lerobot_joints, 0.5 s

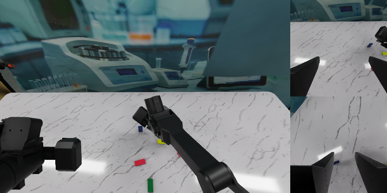R joints 20 130 103 -28 2 53, 537 -31 56, 54 15 -83, -43 -80 -43, 36. L joints -1 70 74 -45 0 0, 352 220 276, 75 -1 -66, -1 -100 0, 86. Camera 182 -11 619, 69 1 -72, 1 -100 -1
{"right_j1.pos": 20.4, "right_j2.pos": 130.0, "right_j3.pos": 102.6, "right_j4.pos": -28.3, "right_j5.pos": 2.4, "right_j6.pos": 53.2, "right_grip.pos": 42, "left_j1.pos": -0.5, "left_j2.pos": 70.2, "left_j3.pos": 73.6, "left_j4.pos": -44.6, "left_j5.pos": 0.2, "left_j6.pos": 0.0, "left_grip.pos": 100}

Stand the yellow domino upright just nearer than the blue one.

{"right_j1.pos": 12.4, "right_j2.pos": 136.5, "right_j3.pos": 119.5, "right_j4.pos": -57.6, "right_j5.pos": -13.0, "right_j6.pos": 81.0, "right_grip.pos": 44, "left_j1.pos": -0.5, "left_j2.pos": 70.2, "left_j3.pos": 73.6, "left_j4.pos": -44.6, "left_j5.pos": 0.2, "left_j6.pos": 0.0, "left_grip.pos": 100}
